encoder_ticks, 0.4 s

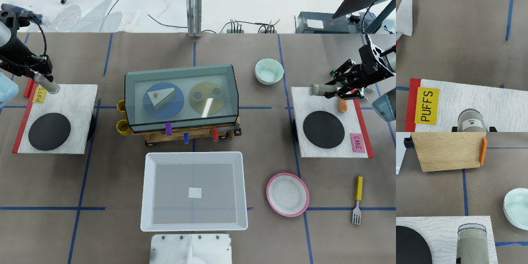R joints 69 -75 74 -27 152 -25, 565 -490 158, 3 50 -87, 100 -5 0, 40. L joints -67 -112 -94 -87 -131 -39, 604 472 208, 0 0 -100, 8 -100 0, 40. Camera 177 -26 811, 35 -1 -94, -2 -100 0
2836,1198,2894,1737,3780,1767,40,1289,773,973,1052,558,1607,40

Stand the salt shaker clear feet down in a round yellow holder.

2836,1198,2894,1737,3780,1767,0,1334,735,967,1070,582,1324,0
